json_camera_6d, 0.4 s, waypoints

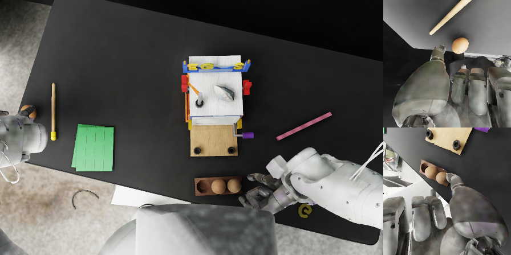R 155 171 899, -67 -21 72, 39 -92 9, 51, tips -52 -66 200, -49 -127 201, -24 -78 96, -5 -82 91, 16 -87 80. L -522 -42 962, 3 -23 97, -98 20 8, 70, tips -54 56 200, -53 139 200, -25 77 99, -5 79 94, 14 83 85. Camera 1012, 0 -15 -99
{"right": {"position": [0.155, 0.171, 0.899], "rotation": [-0.637, -0.341, -0.691, 0.390, -0.916, 0.093], "gripper": 0.051, "thumb": [-0.052, -0.066, 0.200], "index": [-0.049, -0.127, 0.201], "middle": [-0.024, -0.078, 0.096], "ring": [-0.005, -0.082, 0.091], "little": [0.016, -0.087, 0.080]}, "left": {"position": [-0.522, -0.042, 0.962], "rotation": [0.216, 0.951, 0.221, -0.976, 0.204, 0.077], "gripper": 0.070, "thumb": [-0.054, 0.056, 0.200], "index": [-0.053, 0.139, 0.200], "middle": [-0.025, 0.077, 0.099], "ring": [-0.005, 0.079, 0.094], "little": [0.014, 0.083, 0.085]}}

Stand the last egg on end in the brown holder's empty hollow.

{"right": {"position": [0.174, 0.134, 0.915], "rotation": [-0.693, 0.099, -0.714, 0.114, -0.963, -0.244], "gripper": 0.054, "thumb": [-0.052, -0.066, 0.200], "index": [-0.049, -0.127, 0.201], "middle": [-0.024, -0.078, 0.096], "ring": [-0.005, -0.082, 0.091], "little": [0.016, -0.087, 0.080]}, "left": {"position": [-0.522, -0.042, 0.962], "rotation": [0.215, 0.951, 0.221, -0.976, 0.203, 0.077], "gripper": 0.072, "thumb": [-0.054, 0.056, 0.200], "index": [-0.053, 0.139, 0.200], "middle": [-0.025, 0.077, 0.099], "ring": [-0.005, 0.079, 0.094], "little": [0.014, 0.083, 0.085]}}
